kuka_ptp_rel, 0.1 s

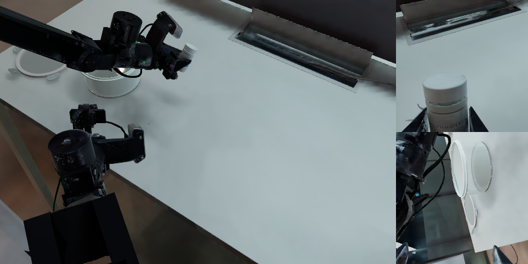R joints 59 97 44 39 16 99, 280 91 150, 69 68 -26, -25 -10 -96, 67. L joints -18 122 80 18 2 1, 575 110 111, 85 -32 -42, -34 -94 2, 32. Camera 4 -390 748, 50 39 -77, 62 -78 0

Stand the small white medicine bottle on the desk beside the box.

R: GRIP(66.8)
L: PTP_REL {A1 -0.61, A2 2.73, A3 -0.12, A4 6.04, A5 -0.13, A6 0.13}
L: GRIP(17.6)
